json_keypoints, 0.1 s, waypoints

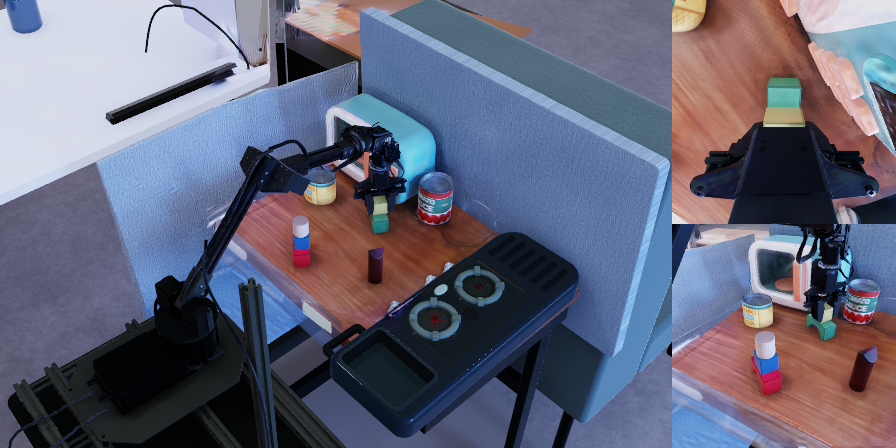R 456 42 52, 0 -1 -100, 87 -49 0, 30. Camera -359 -791 1058, 48 56 -67, 76 -65 -1
{"arm": {"points": [456.6, 42.9, 171.7, 434.1, 53.8, 51.6, 478.2, 29.3, 51.7]}}

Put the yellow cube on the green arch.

{"arm": {"points": [459.8, 43.1, 170.5, 425.4, 59.6, 50.6, 492.3, 23.7, 50.5]}}
